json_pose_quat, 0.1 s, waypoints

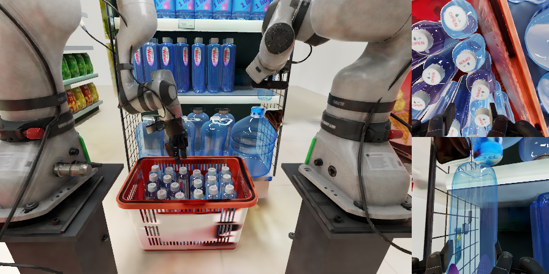R 464 -277 645, 91 -24 -33, 25 97 0, 58. L 345 77 309, -11 -18 -98, 92 -40 -3, 51. Camera -424 -3 735, 92 -2 -39, -2 -100 1
{"right": {"position": [0.464, -0.277, 0.645], "rotation": [0.574, 0.102, 0.809, -0.073], "gripper": 0.058}, "left": {"position": [0.345, 0.077, 0.309], "rotation": [0.047, 0.832, 0.545, -0.097], "gripper": 0.051}}

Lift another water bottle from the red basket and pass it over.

{"right": {"position": [0.480, -0.276, 0.650], "rotation": [0.571, 0.095, 0.813, -0.067], "gripper": 0.018}, "left": {"position": [0.352, 0.071, 0.301], "rotation": [0.054, 0.837, 0.537, -0.087], "gripper": 0.050}}
